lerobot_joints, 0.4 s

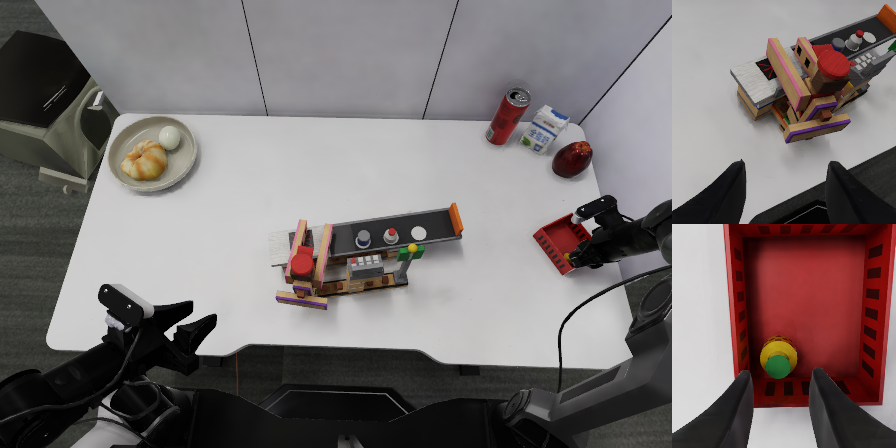R joints -35 109 -68 11 50 -69, 320 -479 63, 15 9 -98, 48 -88 0, 27. L joints -37 20 -35 0 57 -17, 122 212 261, 60 -48 -64, -43 -87 25, 40. Camera 2 0 859, 42 3 -91, 4 -100 -1
{"right_j1.pos": -34.6, "right_j2.pos": 108.8, "right_j3.pos": -67.9, "right_j4.pos": 10.7, "right_j5.pos": 49.7, "right_j6.pos": -69.0, "right_grip.pos": 27, "left_j1.pos": -36.5, "left_j2.pos": 20.2, "left_j3.pos": -35.5, "left_j4.pos": -0.3, "left_j5.pos": 57.3, "left_j6.pos": -16.6, "left_grip.pos": 40}

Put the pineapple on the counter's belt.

{"right_j1.pos": -33.6, "right_j2.pos": 110.6, "right_j3.pos": -66.9, "right_j4.pos": 11.3, "right_j5.pos": 46.7, "right_j6.pos": -68.7, "right_grip.pos": 26, "left_j1.pos": -36.5, "left_j2.pos": 20.2, "left_j3.pos": -35.5, "left_j4.pos": -0.3, "left_j5.pos": 57.3, "left_j6.pos": -16.6, "left_grip.pos": 40}
